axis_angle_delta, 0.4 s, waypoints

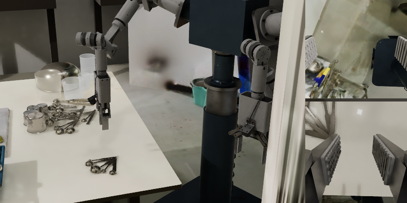R 551 -130 127, 1 0 -100, -43 -90 0, 36. L 430 439 175, 2 1 -100, 3 -100 -1, 81. Base. Camera 1411 1038 838, -63 -66 -40, -72 69 0

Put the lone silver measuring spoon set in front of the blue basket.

done
